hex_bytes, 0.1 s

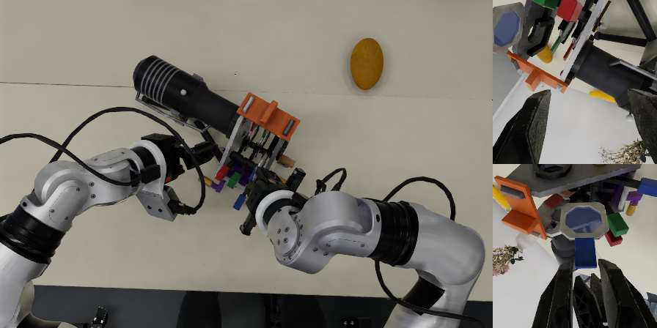R 14 611 136, -27 75 61, -46 45 -76, 16. L -77 629 191, 52 71 46, -85 45 27, 59. Camera 840, 0 97 25, 100 0 0

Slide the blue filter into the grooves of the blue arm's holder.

8037D781184480B7DEFFF800800800800800800455
